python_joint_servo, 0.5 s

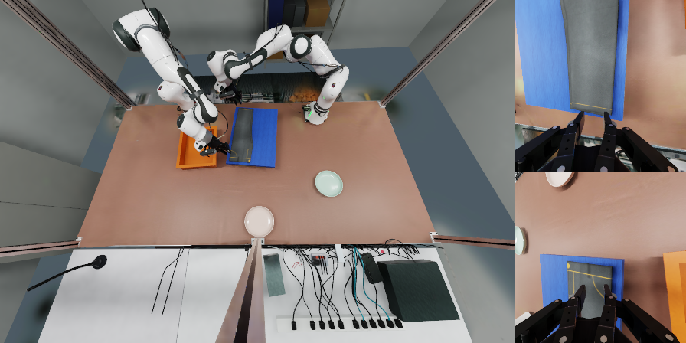R joints 57 -2 -22 -145 58 155 -11, 401 -197 168, 7 49 -87, -6 -87 -49, 35. L joints 57 -56 -129 -65 -36 86 -71, -27 -138 179, 3 31 -95, -10 -95 -31, 36. Camera 869 25 1051, -34 -2 -94, 0 100 -2
right.servo_j([1.001, -0.027, -0.382, -2.535, 1.011, 2.702, -0.194])
right.gripper.move(0.035)
left.servo_j([0.990, -0.984, -2.246, -1.132, -0.631, 1.494, -1.245])
left.gripper.move(0.036)

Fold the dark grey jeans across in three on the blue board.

right.servo_j([0.970, -0.123, -0.365, -2.531, 0.650, 2.631, -0.196])
right.gripper.move(0.045)
left.servo_j([0.913, -0.864, -2.223, -1.275, -0.598, 1.605, -0.891])
left.gripper.move(0.045)
